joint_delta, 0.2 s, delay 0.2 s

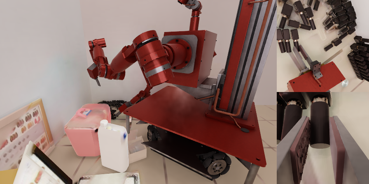R joints -38 114 96 26 20 -20 -22, 545 15 28, 65 30 -70, 22 -95 -21, 15. L joints -152 -108 116 -56 -28 88 -46, 610 80 339, 27 -43 -86, 7 -88 47, 94. Camera -204 735 611, 55 -76 -34, -81 -59 0

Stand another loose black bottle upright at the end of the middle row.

R551489557578473464494485
